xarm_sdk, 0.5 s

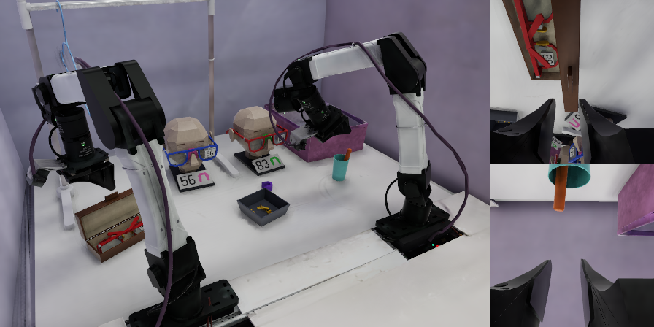R 280 -281 175, -1 -58 -82, 100 0 -1, 28. L 335 389 142, -2 -1 -100, 94 34 -3, 25. Camera -466 417 610, 78 -39 -49, -45 -89 1
right.set_servo_cartesian([280.5, -281.4, 174.6, -179.3, 35.4, 90.2])
right.set_gripper_position(252)
left.set_servo_cartesian([334.6, 389.3, 142.3, -178.4, 0.3, 109.9])
left.set_gripper_position(230)

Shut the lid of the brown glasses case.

right.set_servo_cartesian([280.3, -281.5, 174.6, -179.2, 35.4, 90.2])
right.set_gripper_position(255)
left.set_servo_cartesian([334.9, 388.3, 123.0, -178.6, 0.4, 110.0])
left.set_gripper_position(240)
